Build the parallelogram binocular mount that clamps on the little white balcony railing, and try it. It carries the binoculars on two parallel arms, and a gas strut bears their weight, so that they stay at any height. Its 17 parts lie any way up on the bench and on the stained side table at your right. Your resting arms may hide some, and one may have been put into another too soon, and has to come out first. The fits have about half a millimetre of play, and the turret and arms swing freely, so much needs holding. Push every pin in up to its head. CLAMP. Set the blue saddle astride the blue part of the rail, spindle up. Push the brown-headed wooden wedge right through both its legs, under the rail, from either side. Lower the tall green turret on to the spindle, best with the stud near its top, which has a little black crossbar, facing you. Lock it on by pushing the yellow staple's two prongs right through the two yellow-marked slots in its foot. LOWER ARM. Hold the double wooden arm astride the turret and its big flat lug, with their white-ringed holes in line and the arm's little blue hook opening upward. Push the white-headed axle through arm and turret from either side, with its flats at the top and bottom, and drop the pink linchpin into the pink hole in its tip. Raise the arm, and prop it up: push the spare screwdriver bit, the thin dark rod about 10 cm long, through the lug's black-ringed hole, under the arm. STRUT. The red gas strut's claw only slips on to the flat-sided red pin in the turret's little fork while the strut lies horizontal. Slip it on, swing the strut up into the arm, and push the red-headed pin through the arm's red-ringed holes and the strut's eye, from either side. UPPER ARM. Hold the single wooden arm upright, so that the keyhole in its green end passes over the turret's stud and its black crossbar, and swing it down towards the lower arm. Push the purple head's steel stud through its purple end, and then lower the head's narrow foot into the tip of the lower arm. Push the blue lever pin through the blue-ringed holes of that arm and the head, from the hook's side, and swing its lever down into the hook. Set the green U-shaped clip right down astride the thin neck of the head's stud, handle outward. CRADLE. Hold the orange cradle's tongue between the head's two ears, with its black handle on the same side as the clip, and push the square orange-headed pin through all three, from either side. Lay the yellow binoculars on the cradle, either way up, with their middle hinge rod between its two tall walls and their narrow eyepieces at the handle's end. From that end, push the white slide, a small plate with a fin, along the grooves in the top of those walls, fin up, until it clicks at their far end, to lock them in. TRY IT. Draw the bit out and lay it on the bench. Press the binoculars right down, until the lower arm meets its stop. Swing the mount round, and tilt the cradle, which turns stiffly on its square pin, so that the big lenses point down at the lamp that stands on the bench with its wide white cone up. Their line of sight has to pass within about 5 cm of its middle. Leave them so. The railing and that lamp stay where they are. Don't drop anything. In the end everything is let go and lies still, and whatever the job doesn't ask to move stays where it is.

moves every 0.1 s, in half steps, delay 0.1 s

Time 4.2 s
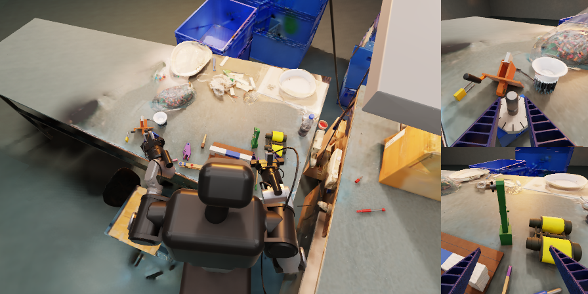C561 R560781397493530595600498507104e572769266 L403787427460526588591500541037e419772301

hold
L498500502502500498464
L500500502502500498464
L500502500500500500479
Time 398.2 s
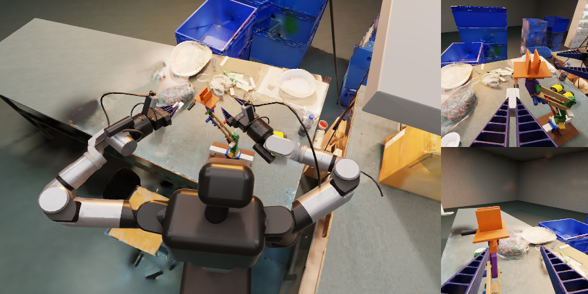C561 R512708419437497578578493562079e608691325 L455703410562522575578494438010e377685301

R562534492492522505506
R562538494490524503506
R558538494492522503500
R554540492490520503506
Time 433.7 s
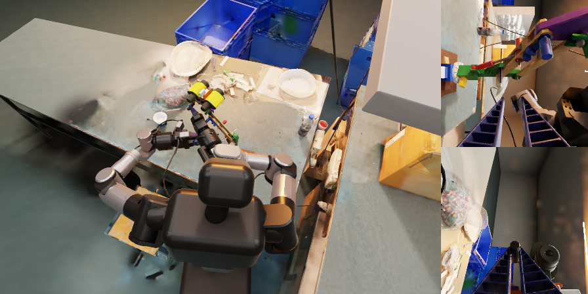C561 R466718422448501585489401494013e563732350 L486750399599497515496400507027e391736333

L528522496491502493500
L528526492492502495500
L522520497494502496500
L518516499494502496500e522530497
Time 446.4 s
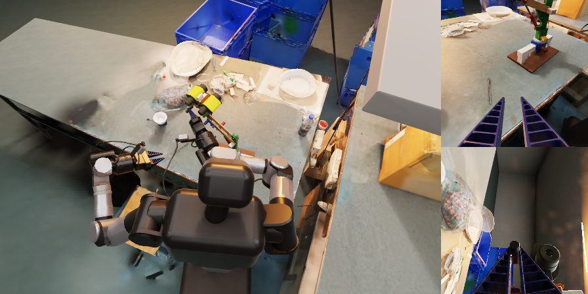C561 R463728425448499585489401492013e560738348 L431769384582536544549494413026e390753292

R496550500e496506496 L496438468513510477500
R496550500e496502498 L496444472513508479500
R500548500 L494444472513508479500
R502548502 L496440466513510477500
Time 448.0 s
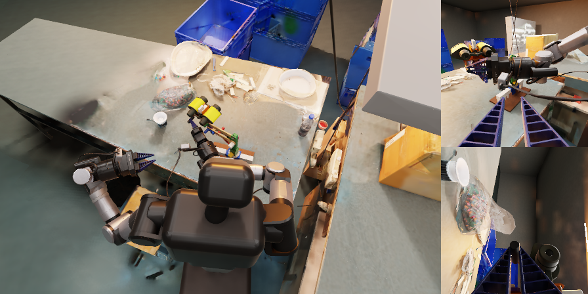C561 R463747424447499585489401492013e560744344 L429741367595496532532498405026e398761296

R506528498
R506532496
R506530496e500500500
R504524498e500496502
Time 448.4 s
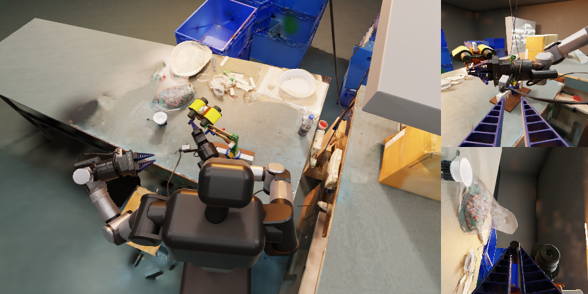C561 R463750424447499585489401492013e560745343 L429741367595496532532498405026e398761296

R504516500
R504514500
R504514500
R504512500
R504512500
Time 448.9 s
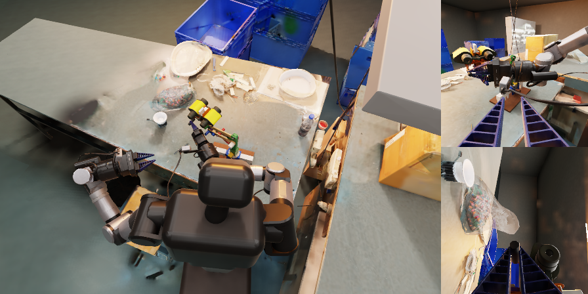C561 R463751423447499585489401492013e560745344 L429741367595496532532498405026e398761296

R504510500
R502508500
R502506500
R502504500
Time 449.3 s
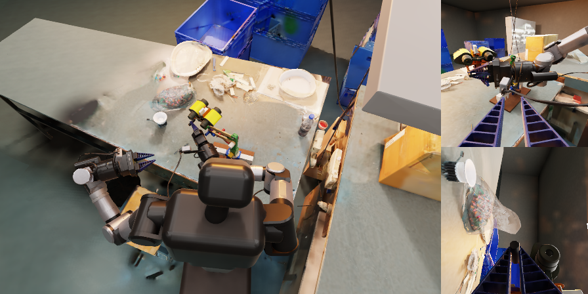C561 R464752423448500585489401493013e560745343 L429741367595496532532498405026e398761296

hold
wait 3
R502506500
R504512498
R502510498
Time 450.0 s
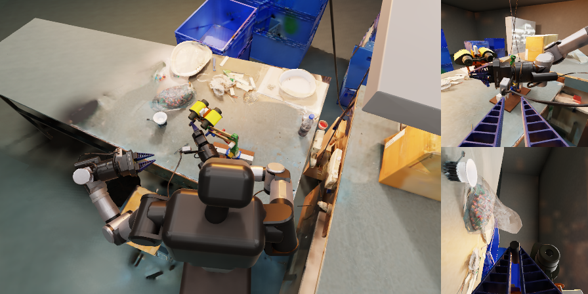C561 R464753423448500585489401494013e561745343 L429741367595496532532498405026e398761296

R502506500
R500506500
R502508498
R502510498
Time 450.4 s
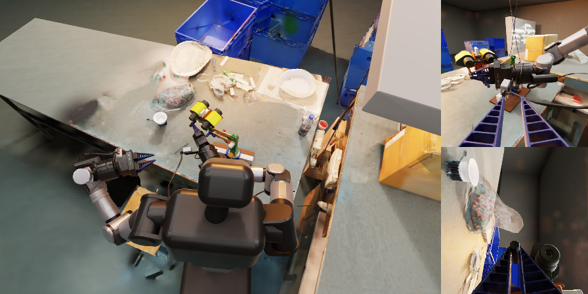C561 R465754423448500585489401493013e561746343 L429741367595496532532498405026e398761296

R500510498
R500508498
R500508500
R500508500
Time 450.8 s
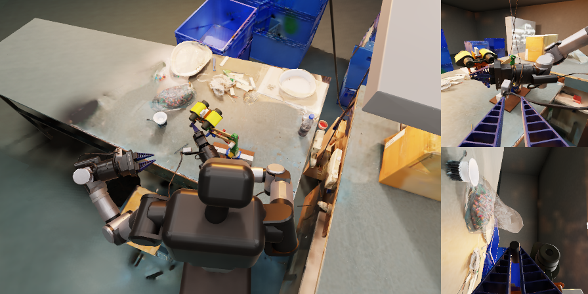C561 R465754423448500585489401493013e561746342 L429741367595496532532498405026e398761296

R500506500
R500506498
R500506498
R500506500
R500506500
R500504500
R500504500
R500504498
R500504498
R500504500
R500504500
R500504500
R492500476492490505490
R483494453487478509490
R482490441485474511490
R482490441485474509490
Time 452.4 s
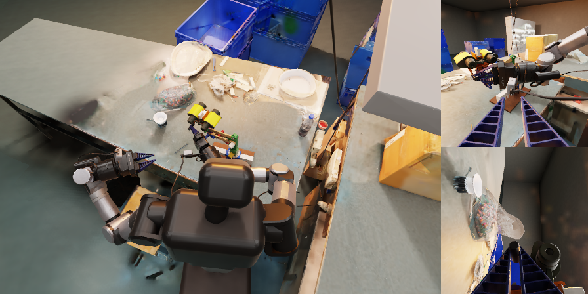C561 R463754417440503580493400498013e566745342 L429741367595496532532498405026e398761296

R486488443485472509490
R490484443485472509490
R492484442486474507490
R494484442486474505490
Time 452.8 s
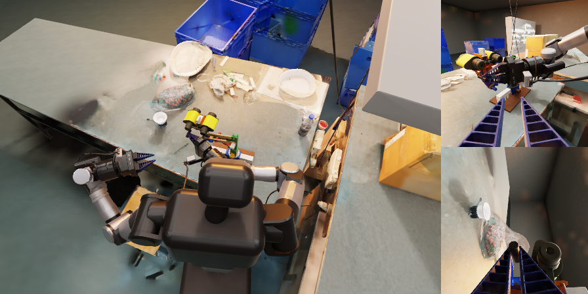C561 R460753405425508566498400510014e575740342 L429741367595496532532498405026e398761296

R498484444484472505490e544452505
R500484444484472505490e542452503
R504486444486472503490
R506484443486474501490
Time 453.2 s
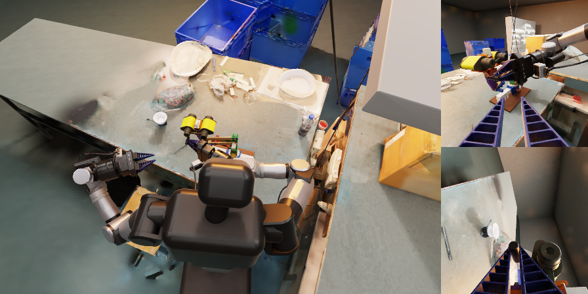C561 R460751393413512548499402521014e584732342 L429741367595496532532498405026e398761296

R510484445484474501490
R512484445486472501490
R515486449486474499490
R517484451486474499490
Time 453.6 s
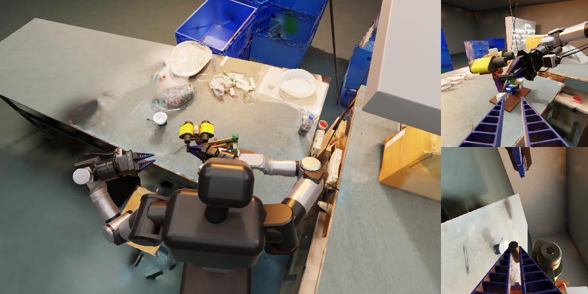C561 R462749381405516529494406533014e592724340 L429741367595496532532498405026e398761296

R521486451486472499490
R521486453486474497490
R525488454488474495490
R529490452492470497490
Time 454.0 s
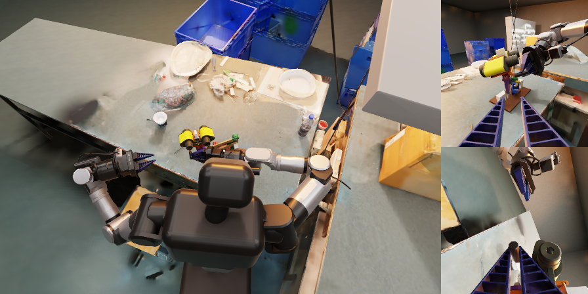C561 R467746370402519507486411543014e597716339 L429741367595496532532498405026e398761296

R535492452496470498490
R537494451500470500490
R537496457502472500490
R534496466504476500490
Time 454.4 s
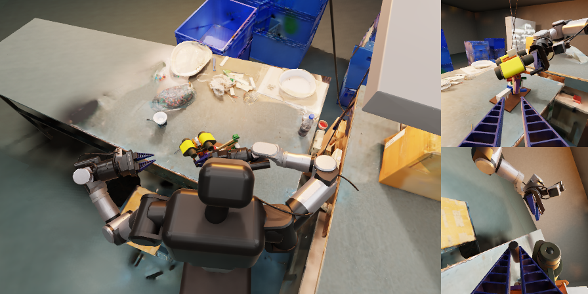C561 R474746359403520485475413542014e600711336 L429741367595496532532498405026e398761296

R528496474504480500490
R515498489504490500490
R513498491504492500490
R517498487504488500490
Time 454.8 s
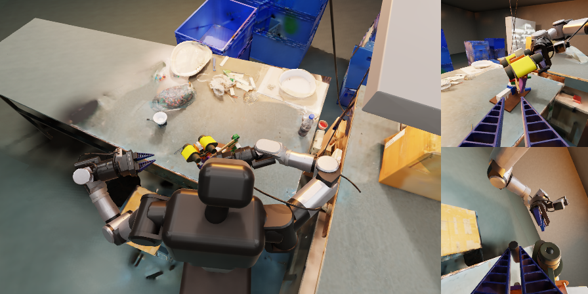C561 R479746354406520474471413539014e601711335 L429741367595496532532498405026e398761296

R515498489504490500490
R512498493504492500490
R512496493504492500490
R512498493504492500490
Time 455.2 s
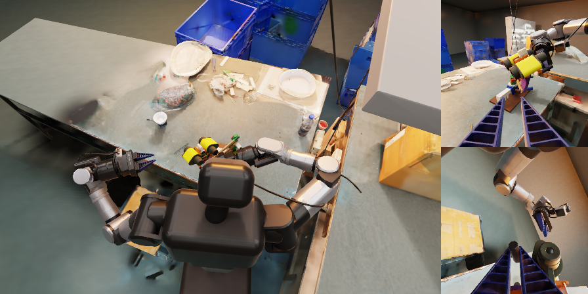C561 R482745352407520468468413538014e601710335 L429741367595496532532498405026e398761296

R512498493504492500490
R510498493504492500490
R506498498504496500490
hold
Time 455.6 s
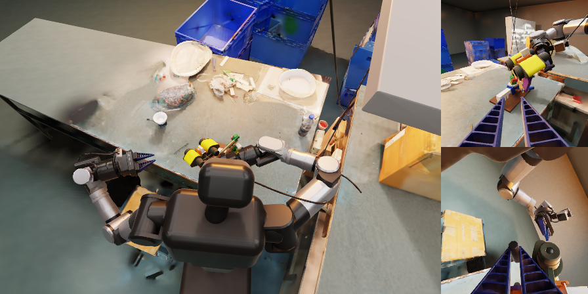C561 R484745350409519464467413536014e601710335 L429741367595496532532498405026e398761296

hold
hold
R498496502502498496490
R498494502498500494490
R498492504493500492490
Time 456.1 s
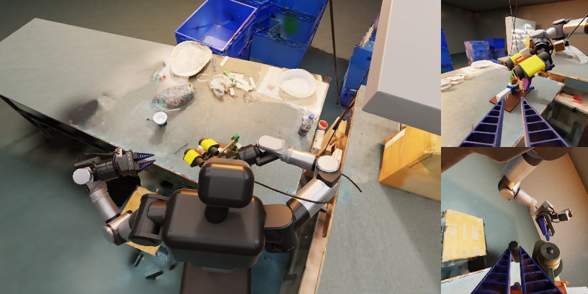C561 R484745350409521463465414536014e601709335 L429741367595496532532498405026e398761296

R496492504491500493490
R498496502
hold
hold
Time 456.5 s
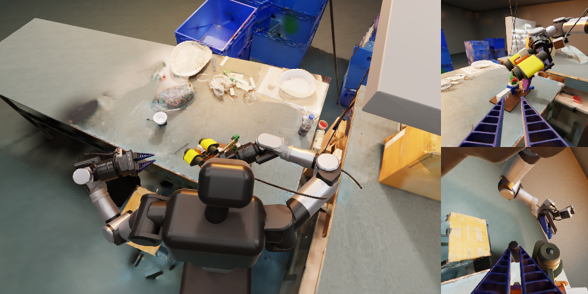C561 R484744351410523463462417540014e600707336 L429741367595496532532498405026e398761296

hold
R498498500500498500514
R498498500500498500505
hold
R500498494
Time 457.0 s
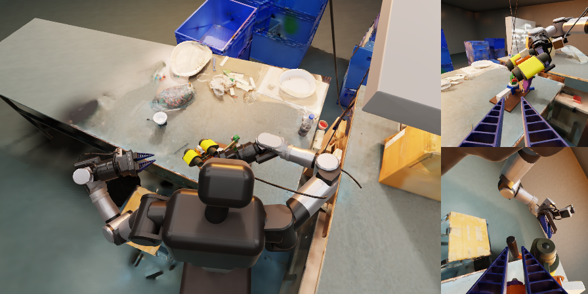C561 R484744352410523463462417540020e600707336 L429741367595496532532498405026e398761296

R500498496
R500500496
hold
R500500500500500500507
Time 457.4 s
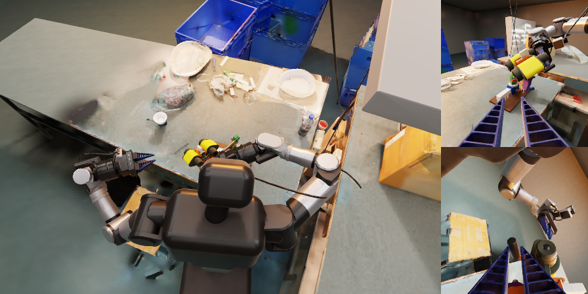C561 R484744351410523462462417540019e600707337 L429741367595496532532498405026e398761296

R500500500500500500507
hold
hold
hold
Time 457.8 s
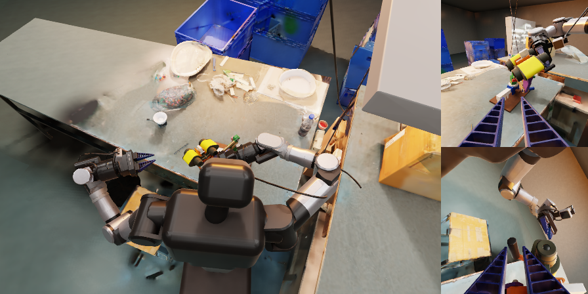C561 R484744351410523462462417540025e600707336 L429741367595496532532498405026e398761296

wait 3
R514496507
R531492512
R544486523
R546484525
R546480525
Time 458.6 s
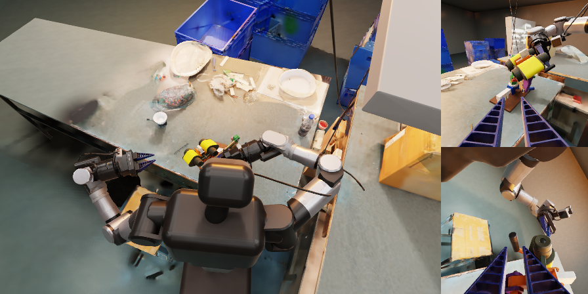C561 R490742353411523461461417540025e602706334 L429741367595496532532498405026e398761296

R542478523
R535480520
R519488513
R517490511
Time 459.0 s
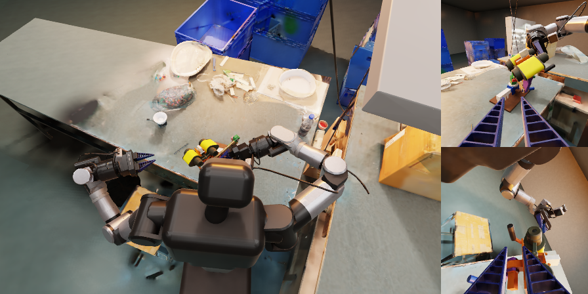C561 R497739356411523461462417540025e604703332 L429741367595496532532498405026e398761296

R519488511
R519488513
R515490511
R513492509
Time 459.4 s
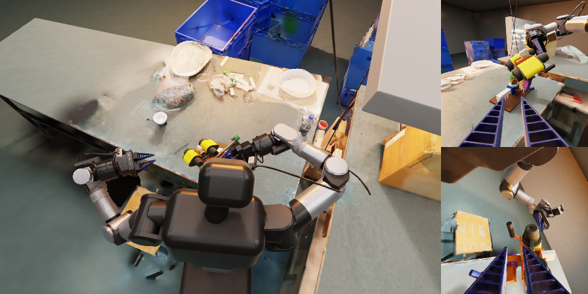C561 R501737357411523461461417540025e605703331 L429741367595496532532498405026e398761296

R513492509
R515490509
R513490509
R507494508
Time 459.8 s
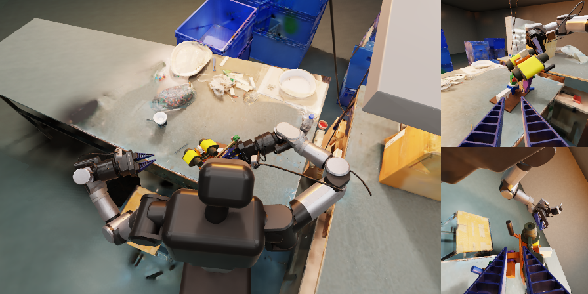C561 R503736359411523461461417540025e605702331 L429741367595496532532498405026e398761296

R502496506
R502498504
hold
hold
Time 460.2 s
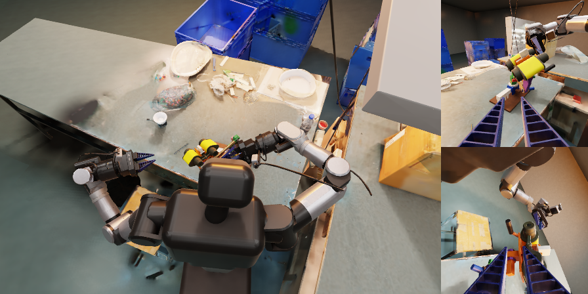C561 R504735359411523462462417540025e605702330 L429741367595496532532498405026e398761296

hold
hold
hold
hold
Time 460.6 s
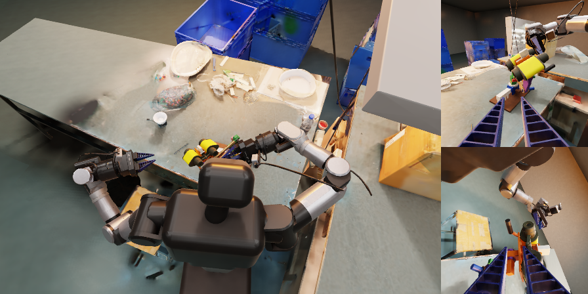C561 R504735359410523462462417540025e605702330 L429741367595496532532498405026e398761296

hold
hold
hold
hold
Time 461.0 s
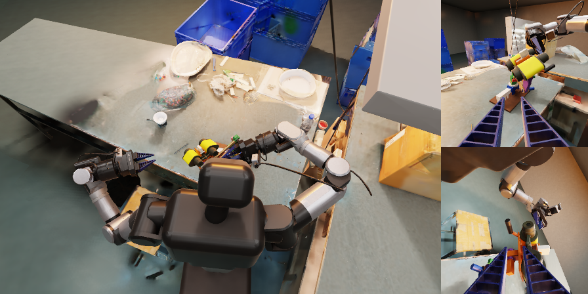C561 R504735359410523462462417540025e605702330 L429741367595496532532498405026e398761296

hold
hold
hold
hold
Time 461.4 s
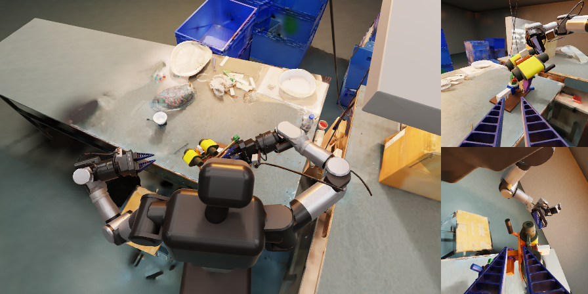C561 R504735359410523462462417540025e605702330 L429741367595496532532498405026e398761296

done
